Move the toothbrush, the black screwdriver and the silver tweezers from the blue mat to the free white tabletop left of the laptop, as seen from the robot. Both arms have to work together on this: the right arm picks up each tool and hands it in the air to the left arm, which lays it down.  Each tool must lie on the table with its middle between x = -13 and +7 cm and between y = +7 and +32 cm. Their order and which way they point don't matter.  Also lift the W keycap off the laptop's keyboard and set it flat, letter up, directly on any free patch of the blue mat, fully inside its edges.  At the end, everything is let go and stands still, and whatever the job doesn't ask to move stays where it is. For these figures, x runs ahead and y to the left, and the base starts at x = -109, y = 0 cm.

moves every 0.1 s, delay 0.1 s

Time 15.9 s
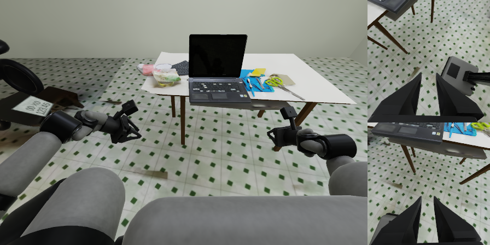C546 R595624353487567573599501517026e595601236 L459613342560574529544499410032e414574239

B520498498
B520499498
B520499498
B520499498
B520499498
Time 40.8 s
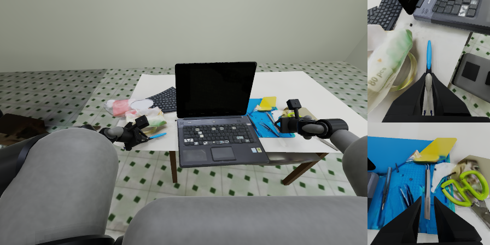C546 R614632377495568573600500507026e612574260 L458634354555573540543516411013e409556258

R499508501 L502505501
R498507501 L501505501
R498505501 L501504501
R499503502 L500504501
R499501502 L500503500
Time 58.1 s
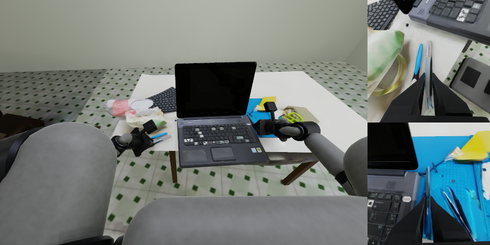C546 R587635377481567572598512516010e605584261 L465636350550573546552517417020e409554259

R502501500
R501501500 L500495499
R501500500 L501489498
R501493496 L504477496
R502485492e502502491 L506467495499501500500
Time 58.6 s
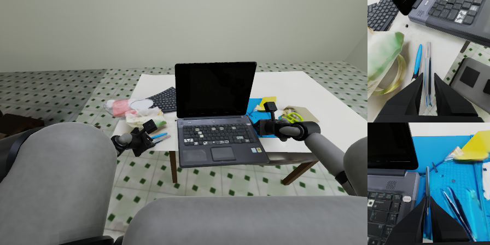C546 R587635377480567572598512516010e605584260 L466634349551573546552516416024e409553259

R502477480e506502479 L515464496499506500509
R503475470 L523467495498510500508
R497486470499497499491 L531473494497513499505
R493495477498494498491 L533476496497514499500
R491496482499493499492 L533479498497513499500
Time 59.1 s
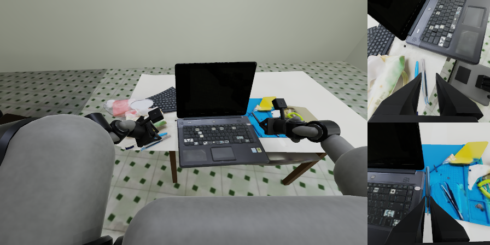C546 R587624367479566572598512518009e608584251 L475619347557574536540513409031e408545260

R485494488500490499492e505496492 L534478499498513499500
R481496492500487499492e505493497 L535478499498514499500
R479498493500487498492 L534479499498514499500e508503517
R479497493501486498492 L535484502498514499500e512507522
R476497493501485498492 L535489505497514500500
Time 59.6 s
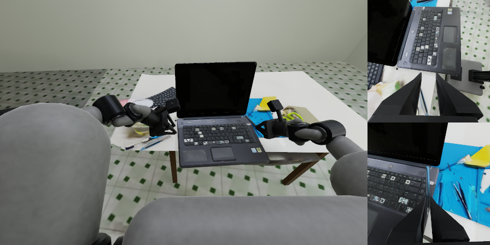C546 R579622362467566567593510536009e611580248 L492609347565574518516509402031e411549267

R479497494501486498492 L535490506497512500500
R480496496502487498492 L537494505497513499500
R481493498502487498492 L537497508498514500500
R480492497502487499492 L537499509497513500500
R480491497502487498492 L541496508497514499500
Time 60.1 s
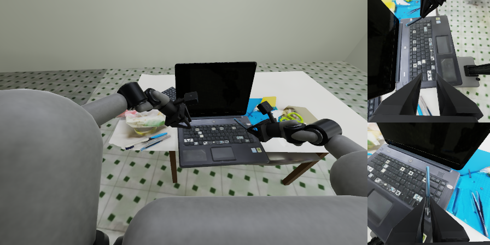C546 R568622358453566558582509556009e615575250 L507607351566575499495504400031e421556280

R479492497503486498492 L540495509498514499500
R478492497502486498492 L539496508498514500500
R477492497502484498492 L539501504498513500500
R473490496503482498492 L538506503498512499500
R484491499503489499492 L525506499499507499500
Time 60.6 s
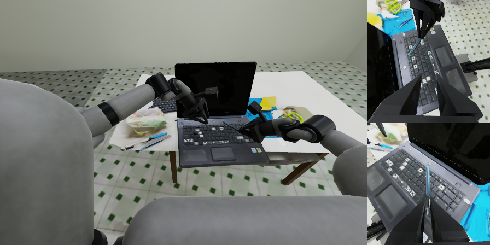C546 R557621355441566546566506575009e616570254 L525607356564574482473500404031e435560293

R485492499503489498492e503487510 L513506497
R481494496502486498492e502487512 L506507497
R482492497502487498492 L505508496
R489492502503491498492 L504505497
R488494500502491499492 L502503498
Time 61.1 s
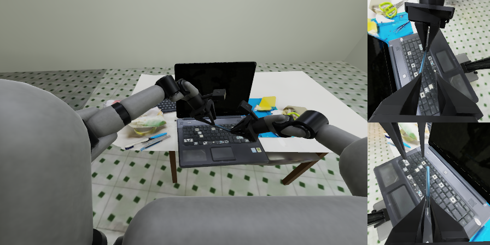C546 R548618353434567534548502588009e617567258 L530609356564574479469500405031e441562296

R488496499501492500492 L501502498
R492495501501494500492 L502502498
R492495502501495500492 L501502498
R495497502501497500492 L502502498
R495497501502497500492e501493505 L501502498
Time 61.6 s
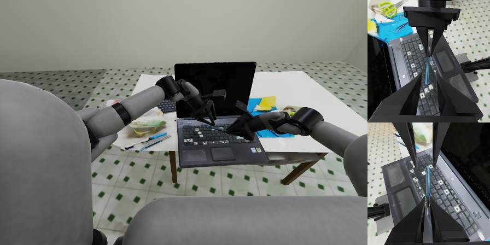C546 R543617351431567527538502593009e616566261 L530609356564574479469499405031e441562296

R495497500502496500492e501492506 L501502498
R494496501501495499492 L501502498
R500497503501497498492 L501502498
R500497502 L501502498
R499498501 L501501499
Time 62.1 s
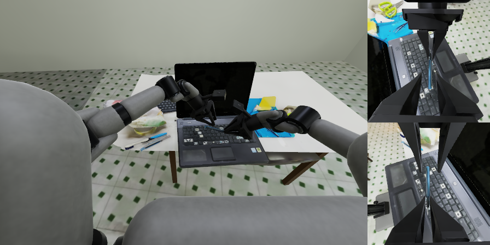C546 R541617351430567524532501595009e616565262 L531609356564574479469499405031e441562296

hold
hold
R499498501
R499498501
hold
hold
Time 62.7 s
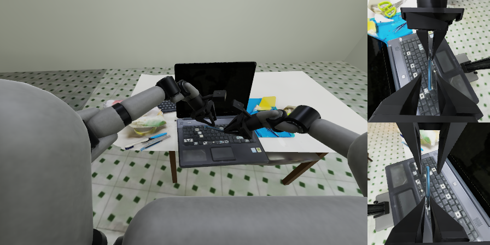C546 R541616351430567523532500595009e616565263 L531610356564574479469499405031e441562296

hold
L500504499
L501508499
L500515498
L500519498
L500517497
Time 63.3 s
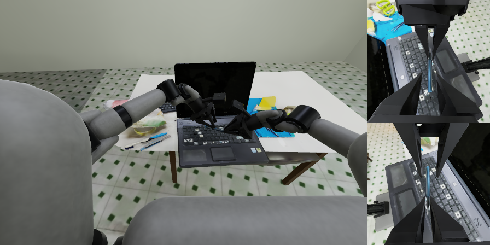C546 R540616351430567523532500595009e616565263 L531613355564574479469500405031e441564295

L500512498499499500500
L501505499499499500475
L500502500500499500475
L500501501500500500487
hold
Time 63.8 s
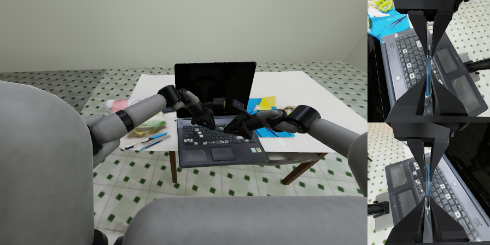C546 R541616351430567524532500595009e616565263 L531617355564574479469499405009e442565295

hold
hold
R499499500500500501514
R499500500500500501514
R500500500500500500512e501495501
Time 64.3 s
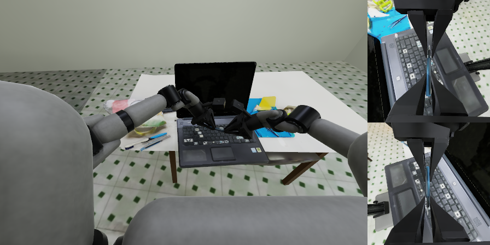C546 R541616351430567524532500595015e616565263 L531617355564574479469500405009e442566295

Re501495501
hold
R503499502
R503500501
R508495500 L494499501
R512490498 L488499503
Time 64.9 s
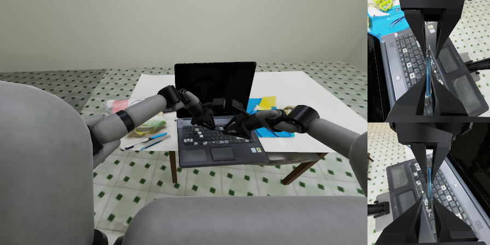C546 R540616351429567523531501595022e616563263 L531618355564574479469500405009e441566294

R516486497 L477499504501496500500
R514487494 L469499504501492500500
R508496496500500498500 L467500499503486501500
R501502498499499497500 L468500496503482501500
R488504502498496492507e493503514 L470500492503481501500
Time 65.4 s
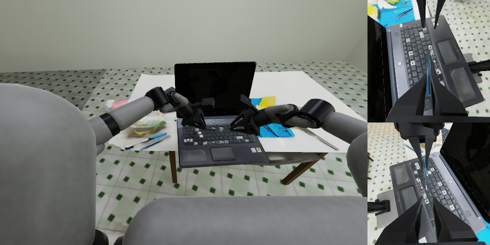C546 R545611350430568523532500595022e618557263 L520617355566574490481503402009e433564289

R480504506498494487507e487506525 L469502492503481501500
R475498512500492484500 L470501492504481501500
R474497515500492483500 L470501492504481501500
R471499513499491482500 L471501491503482501500
R471499513499491482500 L471501491503482501500
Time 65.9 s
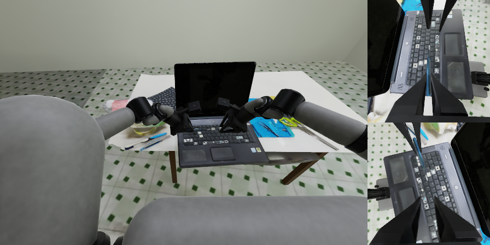C546 R535615352448585513519497598028e610559275 L507617352565574516514510401009e420561276

R471497515499491483500 L471501491503482501500
R472498515499492483500 L471502490503482501500
R471499513499491482500 L467506491502482501500
R470499512499491482500 L464509492502483501500
R475498512499493486500 L462514495501486501500
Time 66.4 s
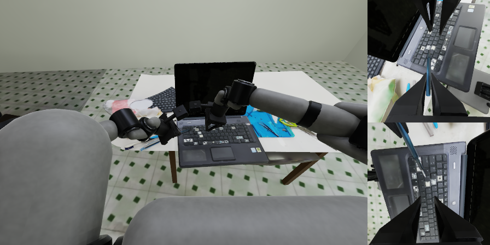C546 R522619357477597503502497600028e593554294 L493618348556573540544515411009e413557266

R480498510500495490500 L467515496500489501500e492480490
R487501506500496492500 L471513499500491501500e495481495
R492503502499498494500 L477508500500494501500
R494505502499499496500 L484506504501496501500
R497508503499500496500 L489509502500497500500
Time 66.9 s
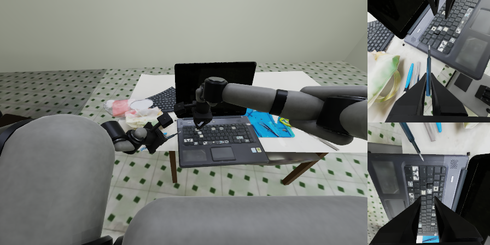C546 R514619360492600501493498600028e580550303 L480624346548573548557516419009e409551261

R498511501499499497500 L490510502500497500500
R497509500 L492508502
R498507501500500498500 L493506503501498500500
R499506500 L495503503e501495502
R499507499 L496503502e501495503
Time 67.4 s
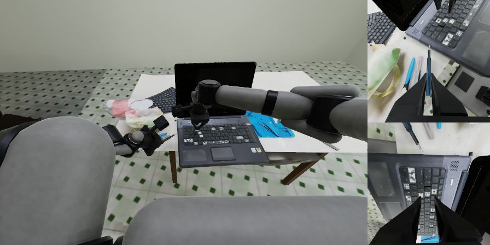C546 R513623361496600501492499600028e576550304 L476628346547573549560515421009e409552260

R501507500 L498502503
R502510499 L499501505
R501509498 L500502503
R500506499 L500501502
R500503500
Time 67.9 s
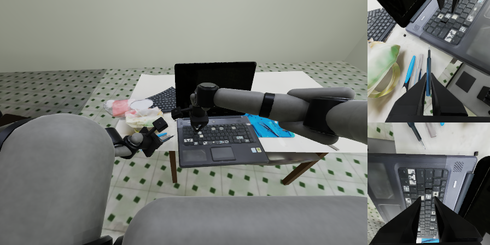C546 R513625361497600500492499600028e575551304 L475630347546573550560516421009e410552261

R501503500
R501503500
R501502500
hold
hold
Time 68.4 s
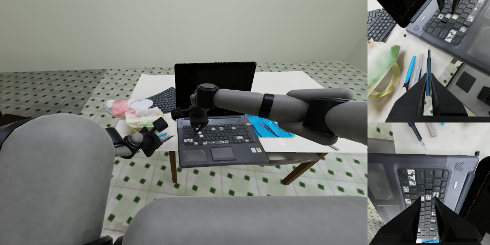C546 R513626361497600500492499600028e575552304 L475630347546573550560516421009e410552261

hold
R500504500 L499502500
R499507500 L499504499
R497510499 L499507499
R496510499 L500509498
R496510499 L499510498
R498507499 L500506499
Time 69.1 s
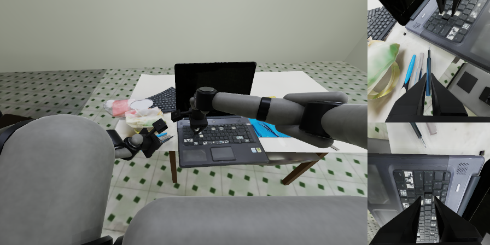C546 R512630361497600501493499600028e574554304 L474633347546573551560517422009e410553261

R498505499 L500506500
R498503499 L501506502
R498504499 L500508501
R499502499 L501505501
L501503502
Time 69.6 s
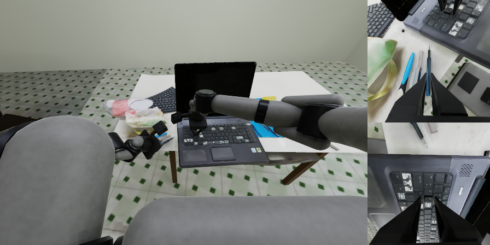C546 R512632361497600501493499600028e573555304 L474636348546573551560517422009e411556261

hold
hold
hold
hold
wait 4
R499501499500499500482 L500500500500500500509
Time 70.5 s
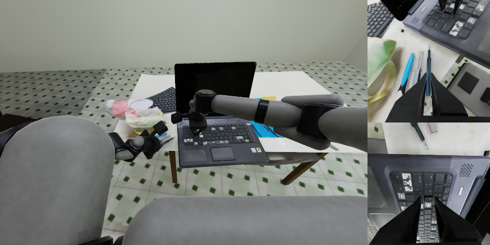C546 R512632361497600501493499600028e573555304 L474636348546573551560516422009e411557261

R499501499500499500482 L500500499500500500509
R500501498499500500490 L500500499500500500508
R500501498499500500494
R500501498499500500494 L500495499
R500501498499500500495 L501491498
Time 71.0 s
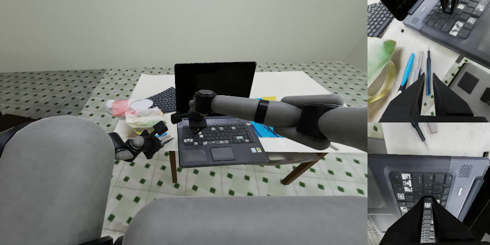C546 R512632361497600501492498600016e573555304 L474636348546573551560516422018e411556261

R500498498499500500504 L502480497
R500496498 L502472495
R500487499 L492466491500499501522
R501478500 L483466485500499501522
R508470501499501501500 L470471480500499501513
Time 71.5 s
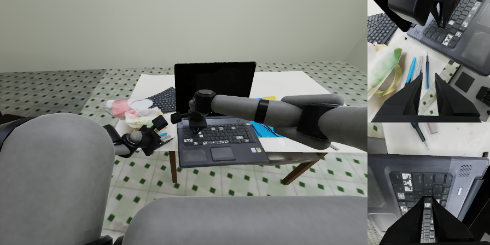C546 R512631361497600501491498600016e574555304 L475625345547573550560515421032e409547260

R516468502500502501500 L466474477
R534478506500505499500 L471485480
R542487507500507499500 L482491486
R543493505499507500500 L492492491
R542494505500506500500 L497496492
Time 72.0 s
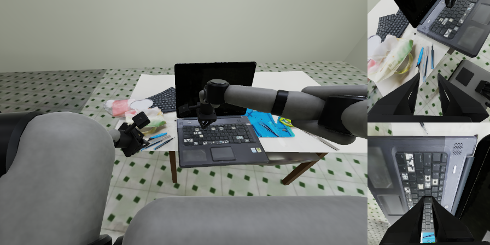C546 R522622362497600501496499600016e582549302 L462615338545573551560518422039e408526254

R540495504500505500500 L498498496
R538497503500505500500 L502500497
R539497504500506500500 L502500498
R539496504500506500500 L502500498
R540495504500506500500 L502500498
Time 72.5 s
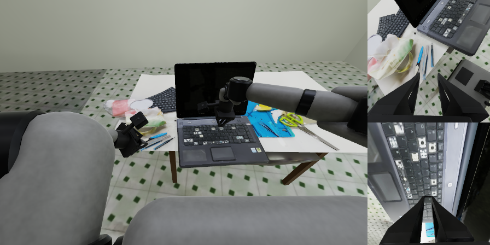C546 R541622364498600501504499600016e592546297 L461615337545573551560518422039e408524253

R528496503500504501500 L502500498
R528496503500504501500 L502499498
R532496503500504501500 L502500498
R540496504501506500500 L502500498
R530496504501505499500 L502500498
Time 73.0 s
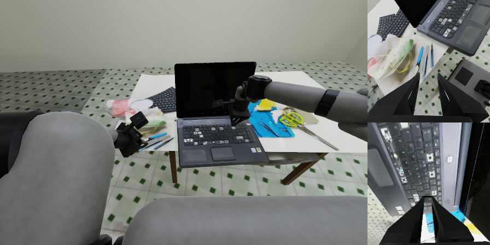C546 R556621365497600501510500599016e598545292 L461615337545573551560517422039e408524253

R529497503500504500500 L502500498
R534497503500504501500 L502500498
R543496504500506500500 L502500498
R534497503500506499500 L501500498e505497499
R529498502499505500500 Le505497499
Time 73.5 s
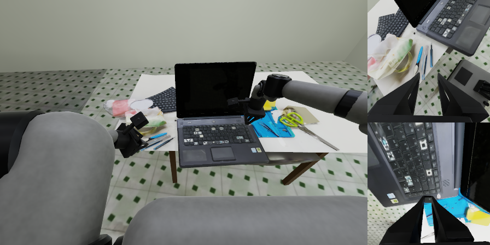C546 R571621367497600501517499599016e603543288 L462615336546573550560516422039e408523253

R532498503500505501500 L499497505
R541498504500506500500 L500491510503501501500
R530498502500504499500 L500495507
R525506501500503500500 L499499503
R524512502 L499499502
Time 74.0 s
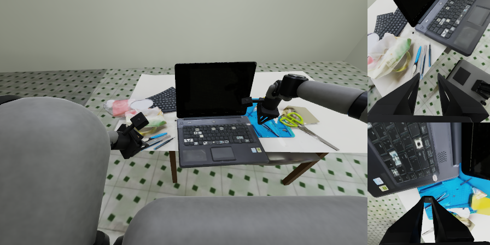C546 R585622368498600501522499597016e606543286 L462615336546573550561515422039e409523252

R526513502500503500500 L498499502
R518514501 L498499502
R512511504 L498499502
R510510504 L498500502
R505507502 L498500503
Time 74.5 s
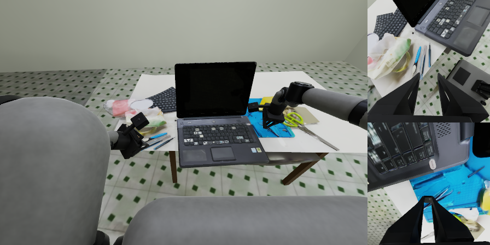C546 R594630369497600501524500597016e606546285 L462615336546573550561515422039e409523252

R502505503 L498499502
R502504504 L498499503e504497501
R501504504 L498499503
R501504502 L499497504
R502502503 L500494507503501501500
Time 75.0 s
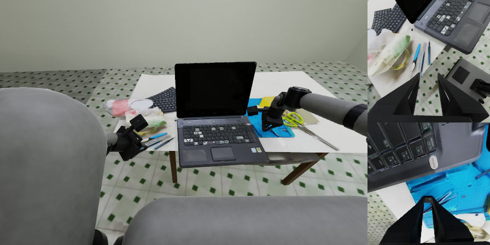C546 R595635368497600501524500597016e605549286 L461616335546574549561514422039e410522252

R502502503 L499498504
R501502503 L499498503
R500500503 L499498503
R501498503 L499498503
R500498503 L499498503
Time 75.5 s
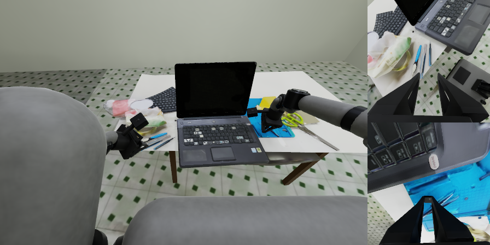C546 R595637369497600501524500597016e605550286 L462615335546574550561515422039e410522252

R501498502 L499498503
R501498502 L500498503
R500498502 L500499502
R501498502
R501498502
R500498502
R500497502500501500514
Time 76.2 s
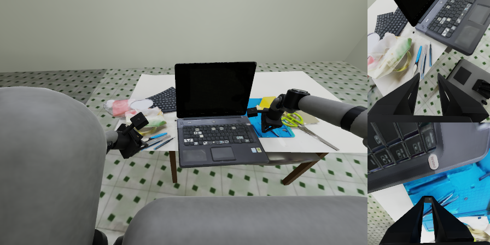C546 R595637369497600501524500597016e604550286 L462615336546574550560516422039e410522253

R501497502500501500512
R501494502500500500508
R501492502
R501483501
R501475501
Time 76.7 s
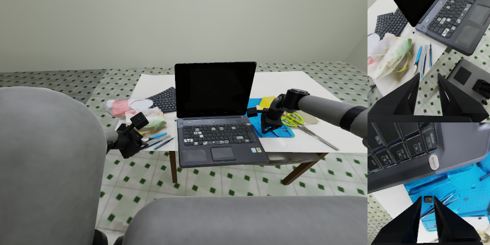C546 R595637369497600501524500597026e605549286 L462615336546574550560516422039e410522253

R503460496501501500514
R506450491501502500514
R508455490501502499508
R508466493
R504483494
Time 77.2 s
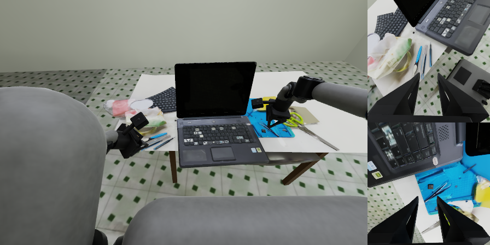C546 R595621366497600503524498597039e609541281 L462615336546574550560516422039e410522253

R502492497
R501494499
R501494499
R501494499
R501494499
R501494499
R501494500
R501494501
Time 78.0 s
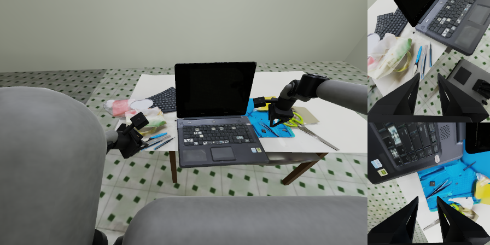C546 R595619365497600502524499597039e610539280 L462615336546574550560516422039e410522253

R501496501
R501497500
R501497500
R500497501
R500497501
R500497501
R500497501
R500497501
R500497501
R500497501
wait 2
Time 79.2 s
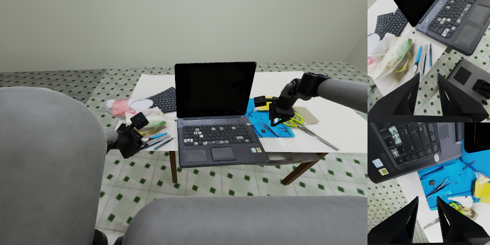C546 R595618365497600502524499597039e610538280 L462615336546574550560516422039e410522253

hold
hold
hold
hold
hold
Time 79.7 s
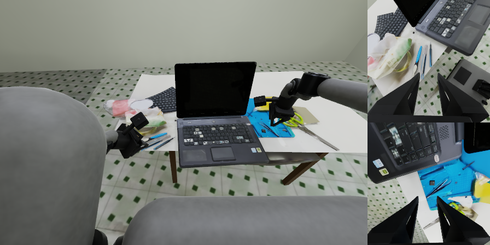C546 R595618365497600502524499597039e610538280 L462615336546574550560516422039e410522253

hold
hold
hold
hold
hold
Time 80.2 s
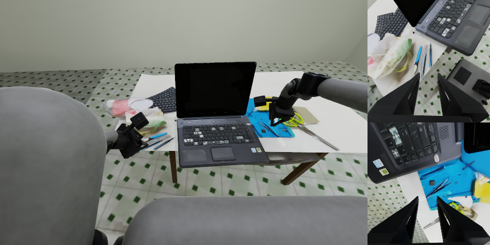C546 R595618365497600502524499597039e610538280 L462615336546574550560516422039e410522253

hold
hold
hold
hold
hold
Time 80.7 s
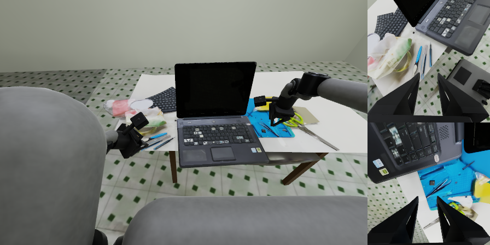C546 R595618365497600502524499597039e610538280 L462615336546574550560516422039e410522253

done
